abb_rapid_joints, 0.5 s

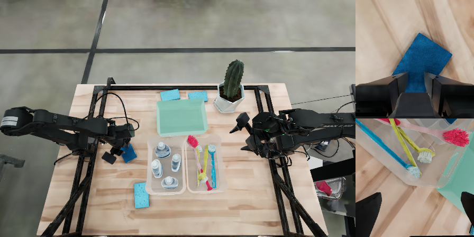R joints 0 45 40 -48 -1 -46, 2 -230 169, 0 61 -79, 70 57 43, 79. L joints 7 71 26 -39 5 -147, 7 273 21, -8 -17 -98, -90 44 0, 25. Camera -255 13 928, 42 1 -91, 0 -100 -1
T_ROB_R: MoveAbsJ [-0.3,45.1,39.9,-48.0,-0.5,-45.7], vmax, fine, tool0;
T_ROB_R: g_MoveTo 78.7;
T_ROB_L: MoveAbsJ [7.4,70.9,26.0,-38.8,5.4,-146.8], vmax, fine, tool0;
T_ROB_L: g_MoveTo 24.8;

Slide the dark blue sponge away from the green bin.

T_ROB_R: g_MoveTo 79.5;
T_ROB_L: MoveAbsJ [9.3,68.3,30.2,-44.7,6.0,-146.9], vmax, fine, tool0;
T_ROB_L: g_MoveTo 24.3;
